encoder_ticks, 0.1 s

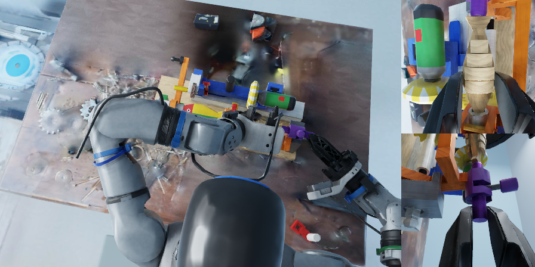R joints -4 -56 6 3 -53 -49 -30, 266 -142 128, 58 81 7, -12 0 99, 14. L joints -112 48 -86 -31 -81 59 11, 274 -23 133, 49 -44 -76, -83 3 -55, 27. Camera -1 41 859, 31 6 -95, 19 -98 0
1997,1416,2121,2086,1441,1487,1707,14,773,2598,1065,1699,1121,2716,2169,27

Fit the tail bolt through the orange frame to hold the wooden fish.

1989,1471,2114,2101,1254,1537,1545,0,773,2598,1065,1699,1121,2716,2169,13
